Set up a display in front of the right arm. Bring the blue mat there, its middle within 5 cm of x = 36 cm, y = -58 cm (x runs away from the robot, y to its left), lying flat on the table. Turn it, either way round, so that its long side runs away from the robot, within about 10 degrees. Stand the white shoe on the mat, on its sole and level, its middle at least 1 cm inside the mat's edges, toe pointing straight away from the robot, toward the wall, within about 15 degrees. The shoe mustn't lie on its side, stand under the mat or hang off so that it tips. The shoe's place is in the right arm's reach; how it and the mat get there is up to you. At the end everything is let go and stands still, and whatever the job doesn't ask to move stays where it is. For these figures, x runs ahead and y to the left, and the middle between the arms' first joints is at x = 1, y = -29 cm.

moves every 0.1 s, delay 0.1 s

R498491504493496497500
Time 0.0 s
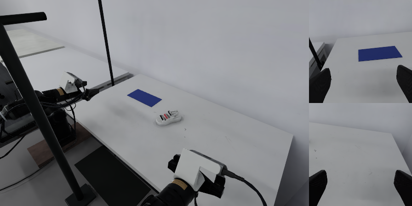C535 R536606323562529573578489438089 L426601425562519576576508436089

R497483507487492495500
R497474511482488492500
R498468514481487490500
R500469516480486488500
R501472517480486488500
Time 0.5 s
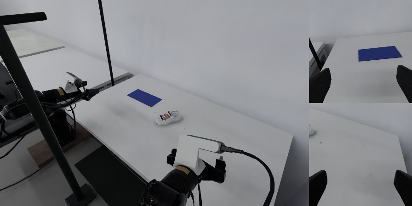C535 R535600327555540574584475451089 L426601425562519576576508436089

R501474519481485488500
R502475521481485488500
R503477523481484488500
R503478524481483489500
R502480527482482490500
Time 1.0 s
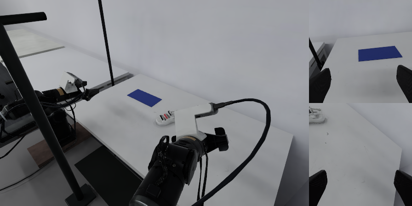C535 R535591335546553572586453480089 L426601425562519576576508436089

R502482528483482490500
R502485530484483490500
R501486531484483490500
R499488532484482490500
R500490532485481490500
